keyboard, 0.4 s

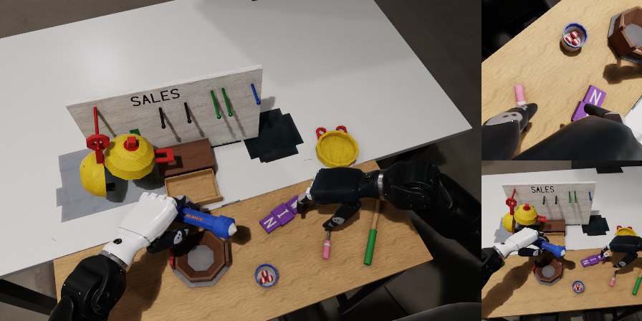R 146 752 301, -36 85 -38, -88 -18 43, 49, tips -31 76 171, -33 143 178, -32 98 117, -52 101 114, -69 103 109. L -93 707 283, 61 72 33, 16 -52 84, 26, tips -7 88 173, -7 136 185, 6 98 122, 25 101 123, 44 103 122. Camera 862, 0 87 50, 100 0 0

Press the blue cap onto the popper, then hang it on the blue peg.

R> d49 f24 w13 i6 q3 l6 x5 L> d13 r1 w14 i5 e1 j9 x26
